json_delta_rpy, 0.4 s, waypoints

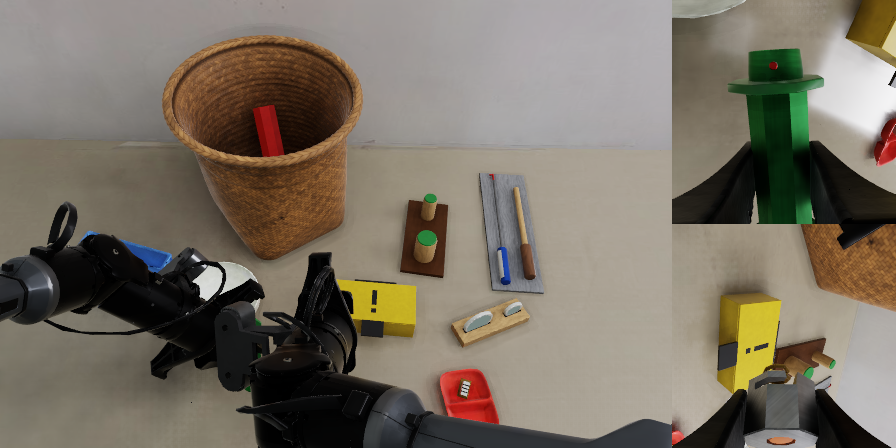R 296 -18 172, 71 -12 -70, 70 6 71, 33. L 299 89 80, 4 -58 -82, 37 -75 55, 26. Camera -15 -27 723, 63 1 -78, 2 -100 0

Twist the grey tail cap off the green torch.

{"right": {"position": {"x": 0.0, "y": 0.1, "z": 0.1}, "grip": 0.00}, "left": {"position": {"x": -35.2, "y": 100.4, "z": -18.3}, "rotation": {"roll": 30.0, "pitch": -6.5, "yaw": -33.2}, "grip": 0.00}}
